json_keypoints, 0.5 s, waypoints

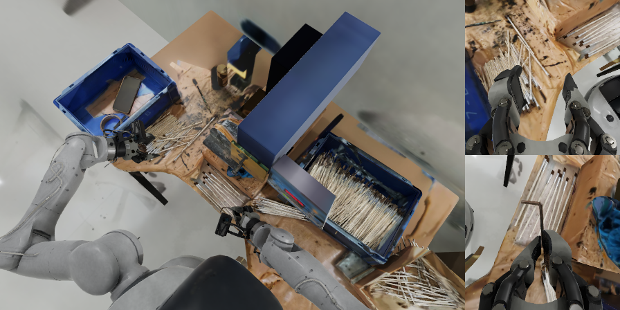R 329 156 86, 6 76 -65, 82 34 47, 2. L 281 509 160, 72 -37 -58, -48 -87 -4, 51. Camera 180 28 1205, 25 23 -94, 69 -72 0
{"right": {"points": [321.6, 64.6, 163.7, 320.0, 151.8, 80.5, 338.1, 159.4, 91.0]}, "left": {"points": [194.2, 553.7, 229.8, 263.7, 478.0, 158.5, 297.9, 540.1, 161.3]}}

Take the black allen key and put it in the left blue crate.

{"right": {"points": [318.4, 106.5, 151.2, 321.3, 204.9, 81.9, 338.1, 209.4, 91.9]}, "left": {"points": [195.8, 514.2, 210.2, 256.9, 424.4, 148.0, 302.9, 477.1, 157.2]}}
